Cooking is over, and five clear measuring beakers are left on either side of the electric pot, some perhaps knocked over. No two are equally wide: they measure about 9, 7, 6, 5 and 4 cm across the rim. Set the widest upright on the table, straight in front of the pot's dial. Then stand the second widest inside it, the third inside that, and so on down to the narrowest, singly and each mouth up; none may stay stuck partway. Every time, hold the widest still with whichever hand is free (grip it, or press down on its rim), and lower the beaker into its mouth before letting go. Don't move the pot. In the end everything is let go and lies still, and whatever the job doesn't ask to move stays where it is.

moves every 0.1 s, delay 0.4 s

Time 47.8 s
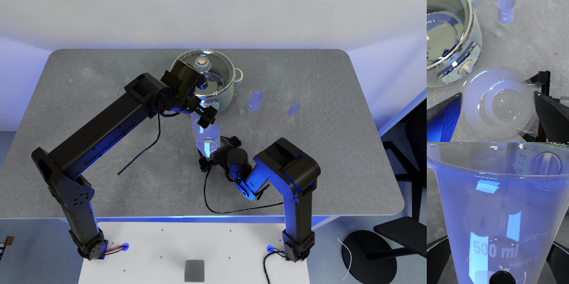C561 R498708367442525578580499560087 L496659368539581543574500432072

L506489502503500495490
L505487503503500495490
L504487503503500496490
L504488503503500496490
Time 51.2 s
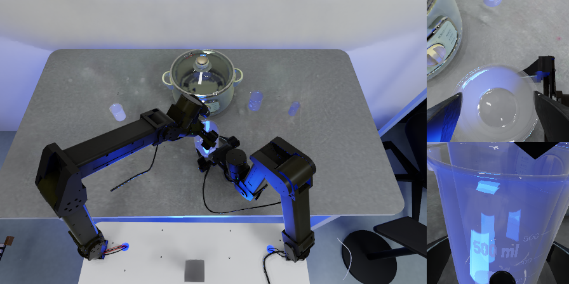C561 R497708368442523578580499560087 L499684366546578543569498428072

L500504499
L500503499
hold
hold
hold
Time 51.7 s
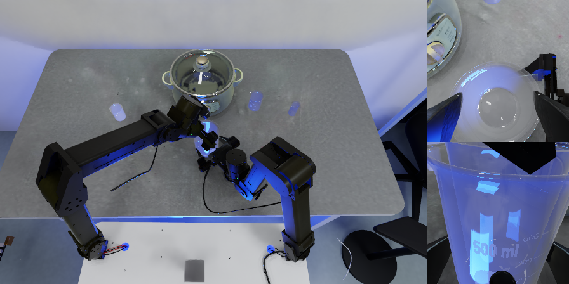C561 R497708368442523578580499560087 L499685366546578542569499427072

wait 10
R500500500500499500514
R500500499
hold
R501499499
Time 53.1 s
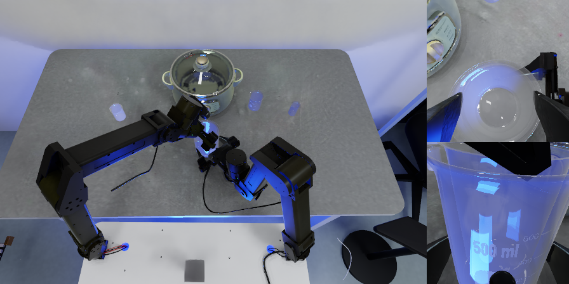C561 R497708368442523578580499560087 L499686366546578542569499427072

R508493489
R515487480
R517484479
R516487482498501499500
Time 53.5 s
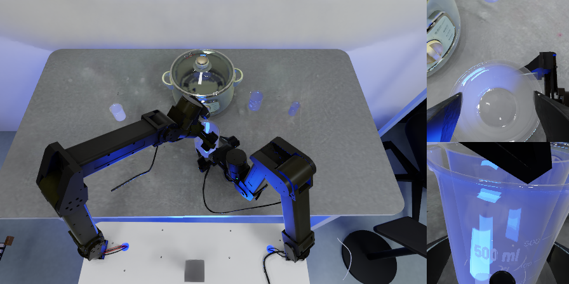C561 R498707367441522578580499560088 L499686366546578542568498427072

R523493484493503495500
R532496486489505493500
R525503492491505494500
R527509499488507492500 L500499500500501500514
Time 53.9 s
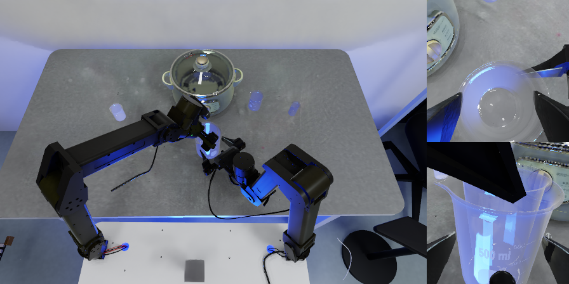C561 R502699361441520578580499560088 L499686366547578541568498427072

R534507504485509491500 L500500500500501500506
R527504504488508493500
R523507510487508493492 L498491499
R525506519485509493492 L497482498501500499500
